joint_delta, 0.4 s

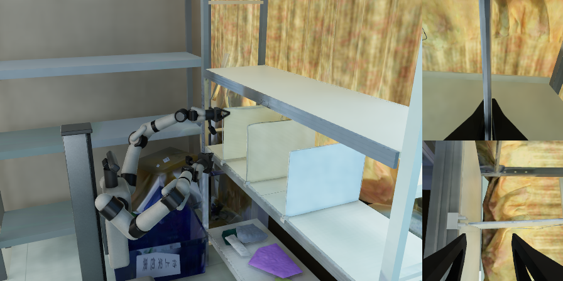R joints 46 163 102 -110 47 25 9, 570 117 53, 76 65 0, 0 0 100, 45. L joints 27 156 88 -72 -33 -25 -34, 678 162 281, 100 4 -2, -4 100 -5, 5. Torso joints 298. Base. Camera -83 -1690 855, 32 88 -34, 94 -34 0

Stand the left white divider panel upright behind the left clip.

R500500500500500500500501 L499497491506498494507495 B500500500
